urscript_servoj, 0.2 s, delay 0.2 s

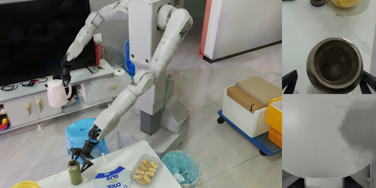R joints 33 -67 -1 98 -105 -33 -39, 372 -579 211, 25 -14 -96, -47 -88 0, 32. L joints 40 -5 -17 -19 12 14 -5, 810 68 120, 70 -9 -71, -12 -99 0, 89. Torso joints -347. Base. Camera 1336 932 1270, -65 -50 -56, -61 79 0
servoj([0.5739, -1.1621, -0.0189, 1.7169, -1.8353, -0.5766, -0.6732]) # right
rq_move(164) # right
servoj([0.7010, -0.0921, -0.2979, -0.3323, 0.2068, 0.2463, -0.0808]) # left
rq_move(3) # left
set_torso([-0.347])
set_base([0.000, 0.000, 0.0000])

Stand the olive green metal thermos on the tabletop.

servoj([0.6218, -1.1864, -0.0703, 1.7466, -1.8619, -0.5796, -0.6880]) # right
rq_move(255) # right
servoj([0.8371, -0.1410, -0.2172, -0.1204, 0.1324, 0.1775, -0.0501]) # left
rq_move(120) # left
set_torso([-0.368])
set_base([0.000, 0.000, 0.0002])
